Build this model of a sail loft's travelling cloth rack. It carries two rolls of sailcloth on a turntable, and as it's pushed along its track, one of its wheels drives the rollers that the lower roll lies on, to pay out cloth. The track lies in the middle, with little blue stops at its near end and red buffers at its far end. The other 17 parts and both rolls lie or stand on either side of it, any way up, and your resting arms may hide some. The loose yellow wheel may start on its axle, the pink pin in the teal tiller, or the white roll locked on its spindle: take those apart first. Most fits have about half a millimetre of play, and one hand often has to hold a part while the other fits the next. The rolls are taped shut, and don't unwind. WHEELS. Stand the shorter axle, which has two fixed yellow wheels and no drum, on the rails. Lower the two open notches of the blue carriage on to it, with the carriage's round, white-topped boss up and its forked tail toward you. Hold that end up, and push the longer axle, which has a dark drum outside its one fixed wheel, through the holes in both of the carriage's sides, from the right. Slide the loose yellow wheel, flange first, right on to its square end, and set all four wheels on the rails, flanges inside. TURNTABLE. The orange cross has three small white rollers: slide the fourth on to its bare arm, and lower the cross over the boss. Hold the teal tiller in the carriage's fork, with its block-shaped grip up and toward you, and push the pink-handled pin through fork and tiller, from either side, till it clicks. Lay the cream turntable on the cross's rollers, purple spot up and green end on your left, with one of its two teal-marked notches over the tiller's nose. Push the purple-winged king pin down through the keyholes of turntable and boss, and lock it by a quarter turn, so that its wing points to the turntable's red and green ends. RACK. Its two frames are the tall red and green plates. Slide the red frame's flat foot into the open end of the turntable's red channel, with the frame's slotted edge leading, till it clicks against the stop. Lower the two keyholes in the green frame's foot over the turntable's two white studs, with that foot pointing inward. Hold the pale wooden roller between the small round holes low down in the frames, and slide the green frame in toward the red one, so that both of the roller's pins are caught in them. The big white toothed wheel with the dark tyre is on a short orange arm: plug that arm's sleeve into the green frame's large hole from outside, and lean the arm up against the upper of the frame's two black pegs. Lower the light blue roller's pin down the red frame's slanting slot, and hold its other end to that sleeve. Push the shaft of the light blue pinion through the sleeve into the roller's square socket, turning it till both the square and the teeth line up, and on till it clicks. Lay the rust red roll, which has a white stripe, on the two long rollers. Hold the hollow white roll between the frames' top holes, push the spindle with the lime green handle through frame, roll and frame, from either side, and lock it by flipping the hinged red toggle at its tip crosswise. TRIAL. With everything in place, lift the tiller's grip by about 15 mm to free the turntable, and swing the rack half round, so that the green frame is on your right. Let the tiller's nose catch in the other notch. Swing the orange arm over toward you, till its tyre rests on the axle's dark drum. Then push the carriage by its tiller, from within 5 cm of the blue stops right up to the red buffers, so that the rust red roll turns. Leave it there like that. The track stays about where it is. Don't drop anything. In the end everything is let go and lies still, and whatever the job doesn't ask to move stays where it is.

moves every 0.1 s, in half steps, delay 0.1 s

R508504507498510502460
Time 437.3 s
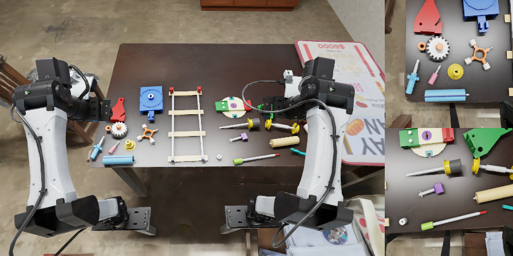C559 R571634347494589546600508497098 L423634345499588548600500504098

R517508515496518504460
R536520534491542509460
R553528551489562511479
R570532564489582511488
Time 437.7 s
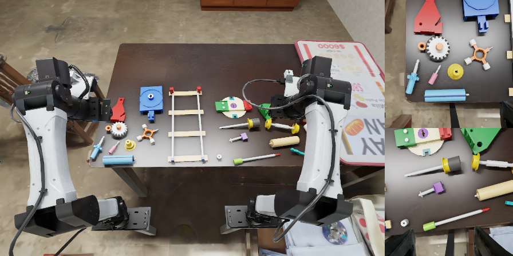C559 R574638350495591540598512484040 L423634345499588548600500504098

R578532567493592508500
R582534565496598506500
R584536561498602502500
R588542556500604500500
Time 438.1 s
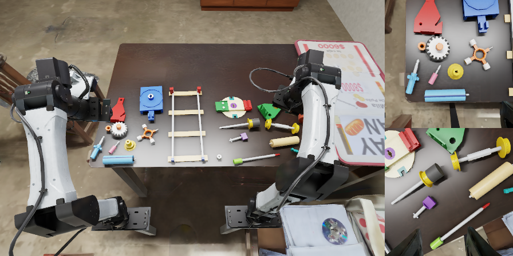C559 R584647361507594532582513444039 L423634345499588548600500504098

R590544556500604498500
R587554551502604496500
R585560549504602494500
R573582539502598496500
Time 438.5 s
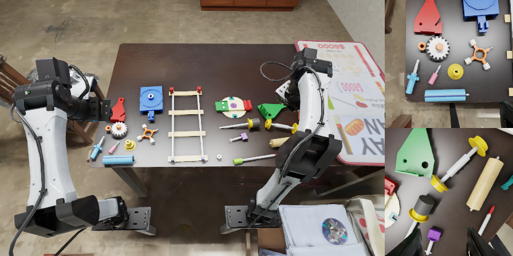C559 R595657369520595522547511412039 L423634345499588548600500504098

R564596536500594498500
R552616527496588500500
R543626521494584502500
R535616510496572502500
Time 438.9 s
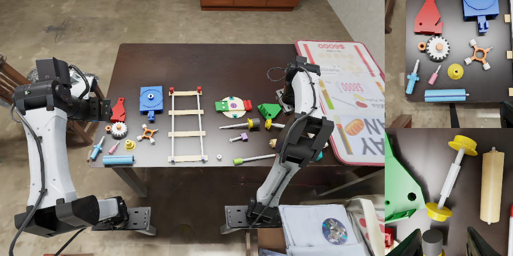C559 R602676375524597509508508401039 L423634345499588548600500504098

R528604500494564500500
R523576490494548498500
R517558485492538499500
R513538481492524499500
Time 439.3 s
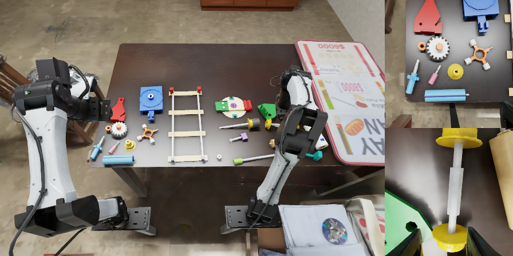C559 R604688378524597505483509402039 L423634345499588548600500504098

R511526477490516497500
R508520475490510497500
R508520475488508499500
R508520473488506499500
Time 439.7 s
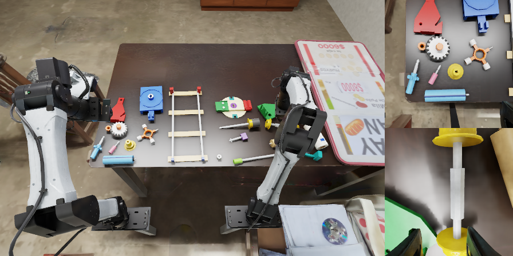C559 R605690378524597505479510403039 L423634345499588548600500504098

R508516475488506497500
R506516476488504499500
R503512480490502499500
R499508484490502501500
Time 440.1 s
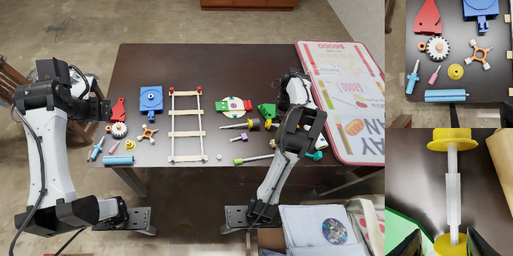C559 R606691377526597502477509403039 L423634345499588548600500504098

R497504486492500501500
R497502490
R498496496
R498494498
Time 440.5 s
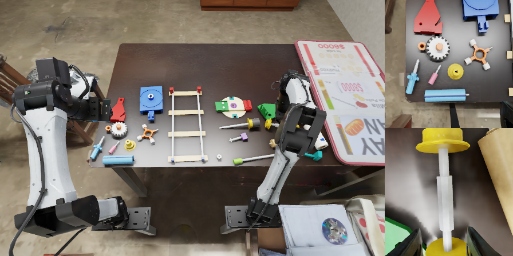C559 R606692375526597499476505403039 L423634345499588548600500504098

R498494500
R500494502
R500494504
R500494506
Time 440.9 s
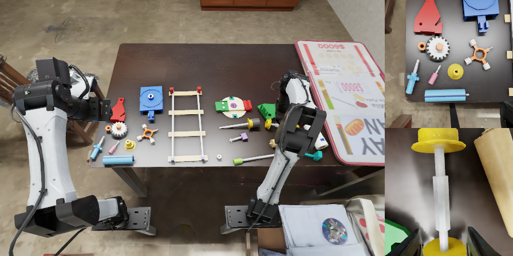C559 R606692374525597498476504403039 L423634345499588548600500504098

R500494506
R500496506
R500494506
R500496506
R500496504
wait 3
R504512500
R510526495
R516540495
R520550495
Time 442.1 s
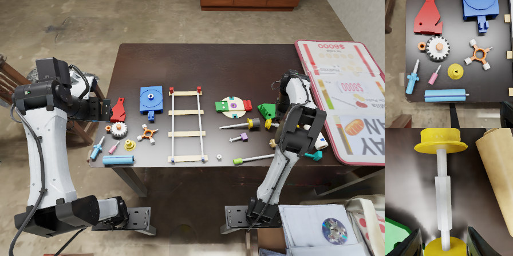C559 R606693374525597498476504403039 L423634345499588548600500504098

R520550501
R516546505
R512546505
R510546501
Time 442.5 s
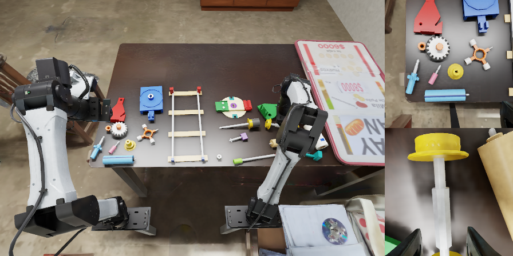C559 R608697374526597499476505403039 L423634345499588548600500504098

R510544499
R510542499
R508542499
R508540499
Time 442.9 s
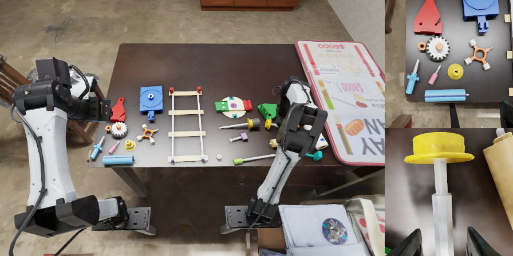C559 R609700374526597499476505403039 L423634345499588548600500504098

R506534498
R504530498
R504526498
R502526496
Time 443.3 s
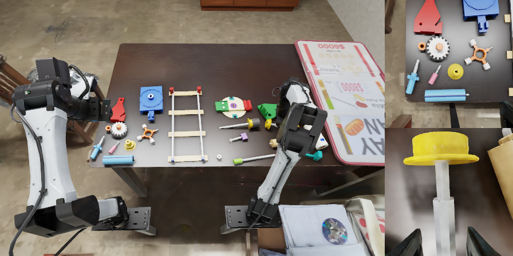C559 R610701374526597499476506403039 L423634345499588548600500504098

R502526496
R502526496
R502520498
R502512500
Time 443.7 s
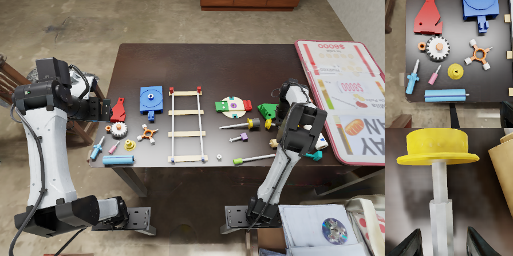C559 R610704374526597498476505403039 L423634345499588548600500504098

R502504500
hold
hold
hold
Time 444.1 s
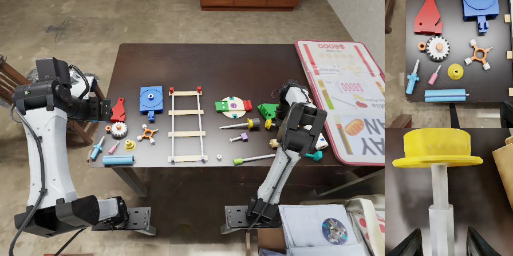C559 R610705374526597499476505403039 L423634345499588548600500504098

hold
R498498500502500500461
R498498500502500500461
R498496500502500500483
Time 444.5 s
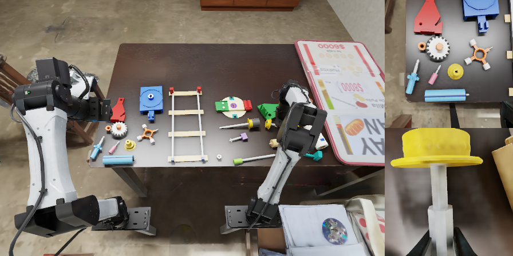C559 R610705374526597499476505403016 L423634345499588548600500504098

R498496500502500500485
R498496500502500500485
R498498500502500500485
hold
hold
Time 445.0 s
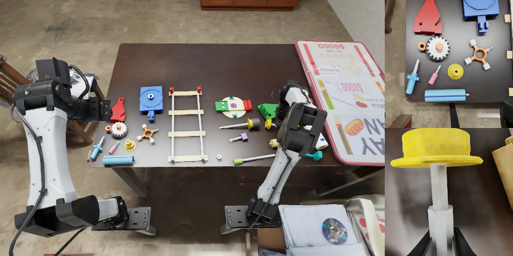C559 R610705374526597499476506403016 L423634345499588548600500504098

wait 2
R500482500
R500464500498500500490
R496436502
R492408503
R484386505504502498490
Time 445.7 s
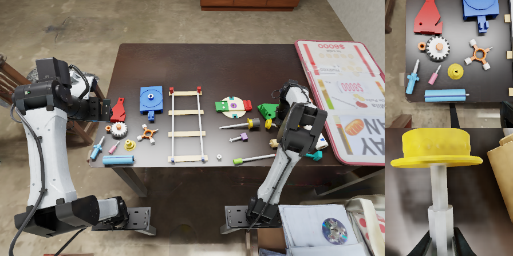C559 R610701374526597498476505403016 L423634345499588548600500504098

R474378498504504498490
R449366485506508498490
R431348482512512495490
R416340475514512495490
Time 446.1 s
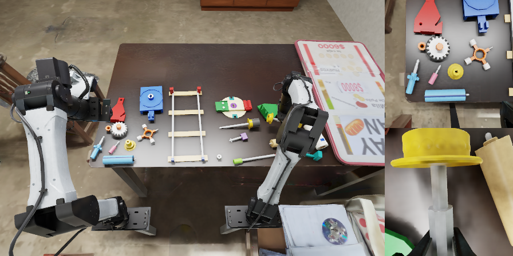C559 R605689374526597499475506403016 L423634345499588548600500504098

R412338470514510495490
R414372477508490499490
R415408485500470502490
R412450500492446505490
